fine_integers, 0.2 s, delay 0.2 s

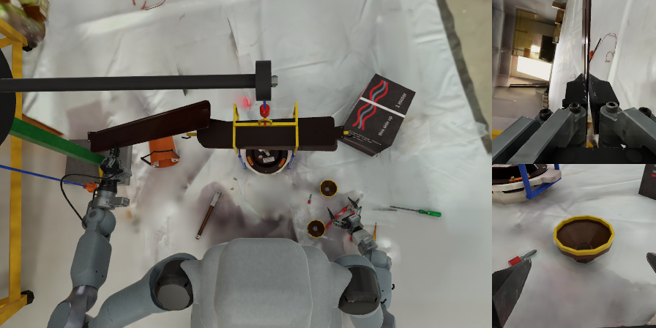R 244 -316 72, 83 41 -38, 45 -89 1, 101. L 435 557 406, 99 -5 -13, -14 -24 -96, 4. Camera 127 -7 1591, 19 7 -98, 1 -100 -6
24415,-31632,7171,-23508,-5637,-15836,10097,43513,55673,40576,-14795,12058,-13471,400

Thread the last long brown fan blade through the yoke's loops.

24414,-31645,7172,-23518,-5642,-15842,10103,43540,54797,44053,-12473,12824,-13778,0
